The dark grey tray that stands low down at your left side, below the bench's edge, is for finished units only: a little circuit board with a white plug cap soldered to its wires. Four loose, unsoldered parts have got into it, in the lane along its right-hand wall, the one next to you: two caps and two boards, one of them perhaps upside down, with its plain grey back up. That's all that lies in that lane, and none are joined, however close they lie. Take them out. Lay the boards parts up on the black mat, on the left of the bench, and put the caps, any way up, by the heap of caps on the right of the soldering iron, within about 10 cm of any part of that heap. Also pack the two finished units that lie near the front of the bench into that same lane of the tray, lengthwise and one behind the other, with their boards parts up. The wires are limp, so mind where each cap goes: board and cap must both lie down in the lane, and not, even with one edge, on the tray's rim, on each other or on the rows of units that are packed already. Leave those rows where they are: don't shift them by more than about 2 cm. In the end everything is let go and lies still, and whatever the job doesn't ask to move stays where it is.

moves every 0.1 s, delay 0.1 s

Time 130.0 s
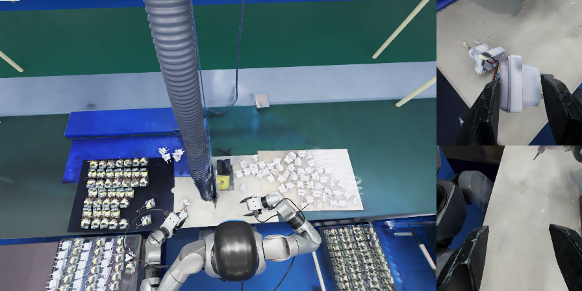C566 R526743278424563484479499598051e589711248 L460745272553561559575499434033e443701203

L546507498500524500490
L546508495500524500490e492514519
L546509493500523500490e493516519
L546509491499523501490
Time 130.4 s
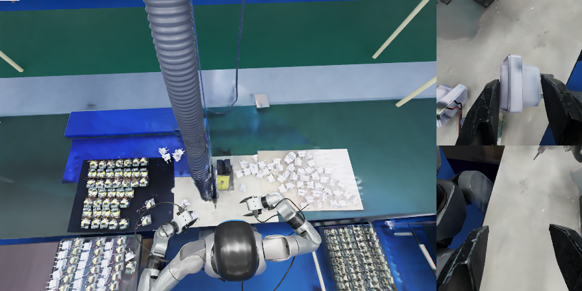C566 R526743278424563484479499598051e589711248 L474747272566561543555499417033e440704209

L533507492499516501490
L533508491498515500490
L536508493499516500490
L534506494500516500490
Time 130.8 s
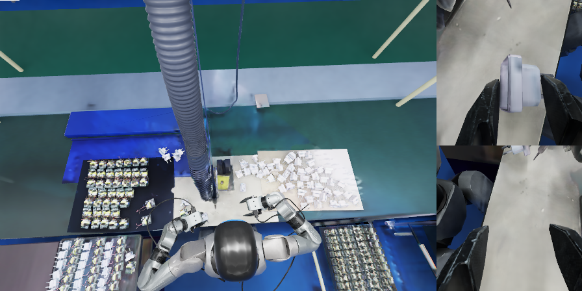C566 R526743278424563484479499598051e589711248 L486750270573562529538499407033e438709215

L530509493499511501490
L526510493499507500490
L525509496500505500490
L521507496500504500490
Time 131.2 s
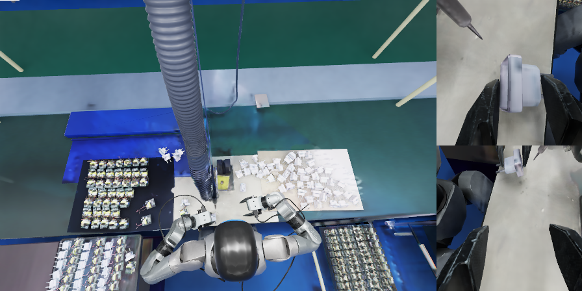C566 R526743278424563484479499598051e589711248 L494753269574563521529497404033e438714221

L517504497500504500490
L513504498501503499490
L511504499502503499490
L511504500502502499490
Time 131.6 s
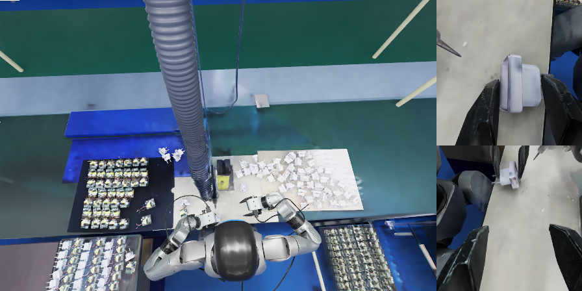C566 R526743278424563484479499598051e589711248 L498756268574564520528496404033e439717223

L511503501502503499490
L511504501
L509504500
L508501500
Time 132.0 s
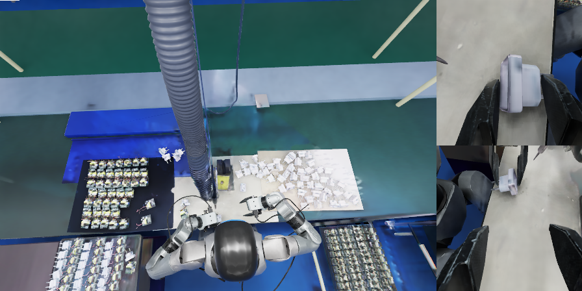C566 R526743278424563484479499598051e589711248 L500758268575564519528496404033e440719223

L506498501
L506497501
L505497501
L505497501
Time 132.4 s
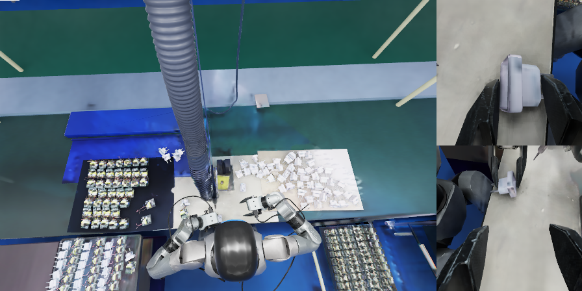C566 R526743278424563484479499598051e589711248 L500758268575564519527497404033e441719223

L504497501
L503498500
L502499500
hold
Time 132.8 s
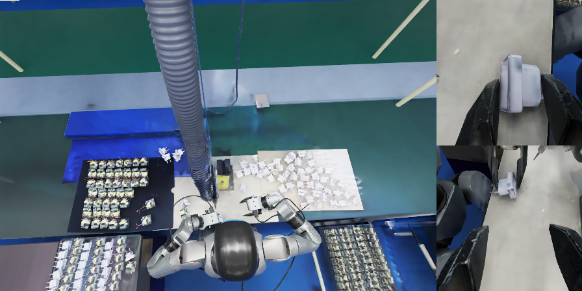C566 R526743278424563484479499598051e589711248 L501758268575563519526498403033e441720224

hold
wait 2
L500500501500500500520
L500500500500500500520
L500500500500500500517
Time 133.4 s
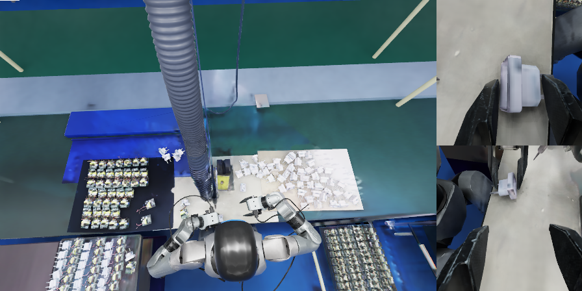C566 R526743278424563484479499598051e589711248 L501757269575563519526498403048e441720224

hold
hold
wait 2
R491506497500501499500 L496491499
R483511494500502498500 L493482498
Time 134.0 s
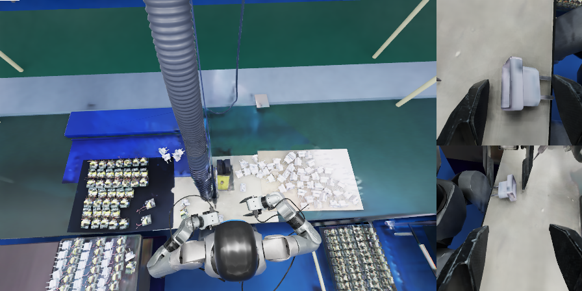C566 R525744278424563485480500598051e588712248 L501757268575563519526499403051e440718223

R481513493 L480478498500499500500
R483512492500502498500 L471478498
R485511493 L464478500501498499500
R489507495 L475482504
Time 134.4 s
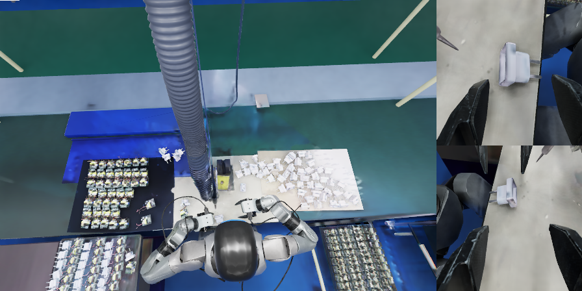C566 R519748275424564487483500598051e586715248 L491750266575564519527497404051e437710219

R489507495501501498500 L472486511503497499500
R488508494 L467490513502496500500
R485509493500501498500 L458491514501494500500
R489508494 L468492512501495500500
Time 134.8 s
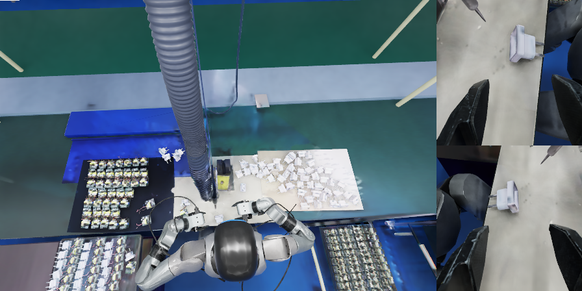C566 R515750274425565488484499599051e585717249 L482747268574564522530498405051e436705216

R489508494500501498500 L467494512501494500500
R487508494 L464495512501494500500
R485508493501501499500 L458495513501493500500
R489507494 L467495511501494500500
